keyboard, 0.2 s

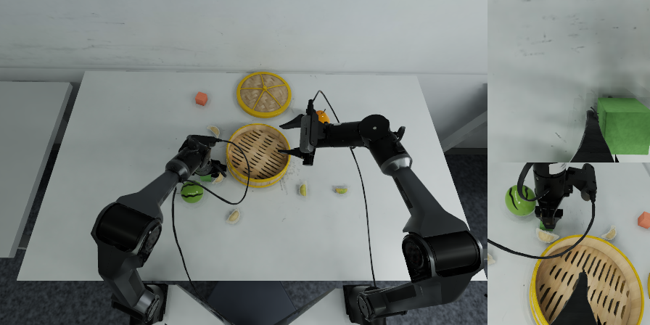R 119 607 342, -78 58 23, 9 -26 96, 63. L -111 802 327, 0 98 18, 99 1 -10, 50. Camera 840, 2 91 41, 100 -2 0

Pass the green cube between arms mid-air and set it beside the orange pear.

R> x1 L> f6 x1
